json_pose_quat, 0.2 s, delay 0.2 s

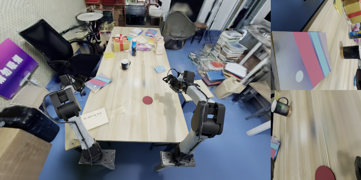R 486 -223 183, 70 45 -56, -11 -71 -70, 98. L 536 467 107, 86 -19 -48, 36 -45 82, 98. Camera -113 34 802, 64 -1 -77, 2 -100 3
{"right": {"position": [0.486, -0.223, 0.183], "rotation": [0.332, -0.862, 0.190, -0.334], "gripper": 0.098}, "left": {"position": [0.536, 0.467, 0.107], "rotation": [0.333, 0.757, 0.405, 0.389], "gripper": 0.098}}

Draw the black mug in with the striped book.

{"right": {"rotation": [0.333, -0.861, 0.190, -0.334]}, "left": {"position": [0.521, 0.486, 0.069], "rotation": [0.530, 0.676, 0.374, 0.351]}}
